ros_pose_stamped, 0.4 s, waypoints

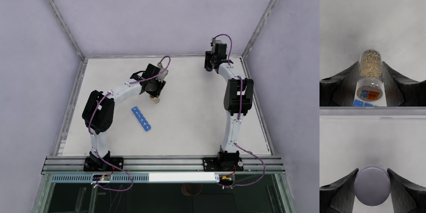R 603 -304 85, 80 0 -60, 1 -100 0, 48. L 393 35 79, 48 -34 -81, -57 -82 0, 37. Camera -180 -5 941, 49 2 -87, 0 -100 -2
right_pose: {position: {x: 0.6030, y: -0.3041, z: 0.0847}, orientation: {x: -0.895, y: -0.003, z: -0.447, w: 0.001}}
right_gripper: {position: 0.0484}
left_pose: {position: {x: 0.3929, y: 0.0349, z: 0.0786}, orientation: {x: 0.907, y: -0.285, z: 0.295, w: 0.092}}
left_gripper: {position: 0.0367}

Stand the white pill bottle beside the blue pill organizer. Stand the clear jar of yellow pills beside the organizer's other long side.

right_pose: {position: {x: 0.6046, y: -0.3036, z: 0.0827}, orientation: {x: -0.895, y: -0.003, z: -0.447, w: 0.001}}
right_gripper: {position: 0.0360}
left_pose: {position: {x: 0.4042, y: 0.0269, z: 0.0704}, orientation: {x: 0.909, y: -0.286, z: 0.291, w: 0.090}}
left_gripper: {position: 0.0359}
